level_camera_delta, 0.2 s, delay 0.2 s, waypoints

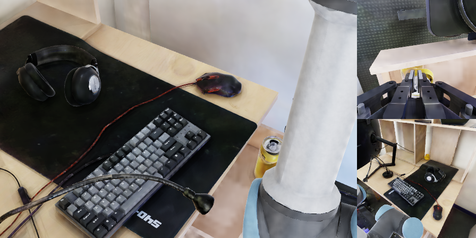R 267 859 744, -22 97 -11, -60 -22 -77, 6. Camera 852, 0 72 69, 100 0 0

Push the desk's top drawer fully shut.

R535505490485514526494
